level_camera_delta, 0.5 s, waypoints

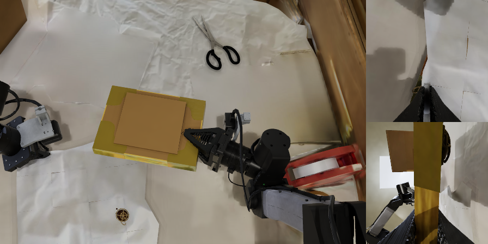R 127 723 328, -88 15 44, 13 99 -7, 17. L -192 808 301, 51 85 11, 36 -9 -93, 8. Camera 857, 14 89 44, 99 -16 0

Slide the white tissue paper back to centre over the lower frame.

R500500500500500500483 L502489523500515496492
